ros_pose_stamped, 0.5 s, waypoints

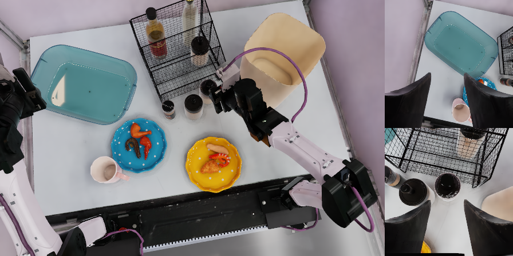R 367 -122 157, 78 39 -49, 44 -90 0, 55. L 352 371 385, 80 15 -58, 18 -98 0, 54. Camera 25 17 1046, 26 -4 -97, -17 -99 -1
right_pose: {position: {x: 0.3667, y: -0.1217, z: 0.1572}, orientation: {x: -0.841, y: -0.196, z: -0.490, w: 0.116}}
right_gripper: {position: 0.0551}
left_pose: {position: {x: 0.3517, y: 0.3707, z: 0.3848}, orientation: {x: -0.886, y: -0.078, z: -0.454, w: 0.042}}
left_gripper: {position: 0.0541}

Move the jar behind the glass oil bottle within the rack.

right_pose: {position: {x: 0.4094, y: -0.1008, z: 0.1335}, orientation: {x: -0.835, y: -0.196, z: -0.501, w: 0.119}}
right_gripper: {position: 0.0558}
left_pose: {position: {x: 0.3516, y: 0.3707, z: 0.3847}, orientation: {x: -0.886, y: -0.079, z: -0.454, w: 0.043}}
left_gripper: {position: 0.0544}
